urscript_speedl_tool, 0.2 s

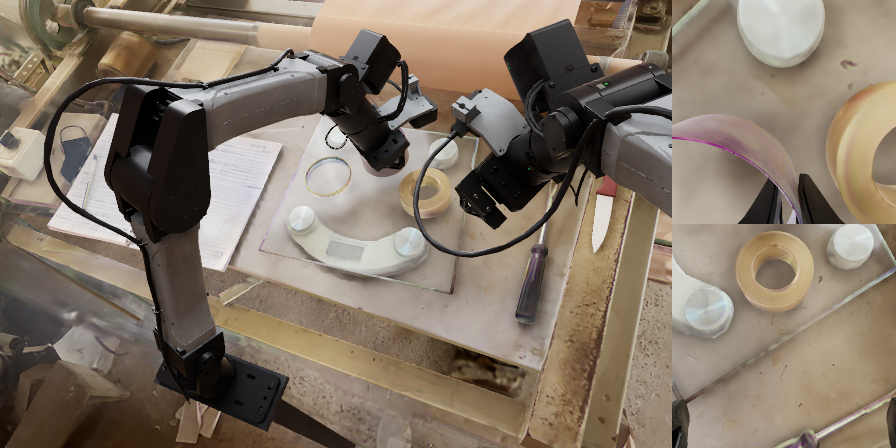R 84 528 368, -33 86 38, 74 -1 67, 98. L -45 631 508, 30 94 13, 46 -2 -89, 10. Camera 695, -20 83 52, 97 23 0

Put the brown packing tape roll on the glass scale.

speedl(in_tool([0.000, 0.000, 0.000, 0.00, 0.00, 0.00]), a=5) # right
rq_move(0) # right
speedl(in_tool([-0.007, 0.001, 0.021, 0.02, 0.00, 0.01]), a=5) # left
rq_move(255) # left
